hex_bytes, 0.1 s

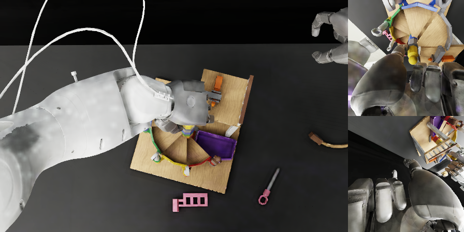R 308 780 317, -26 97 2, -8 0 -100, 37, tips -51 -71 197, -48 -117 197, -26 -77 96, -8 -80 90, 10 -86 79. L 32 826 156, 1 100 2, 92 -2 39, 31, tips -48 76 194, -46 114 194, -25 79 99, -6 81 93, 14 87 84. Camera 1030, 0 98 20, 100 0 0

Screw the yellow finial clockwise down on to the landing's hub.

80080080080080080099B8008008008008008008008008008008008008008008008068007F0800800800950800800800800800800800800800800800800800800800
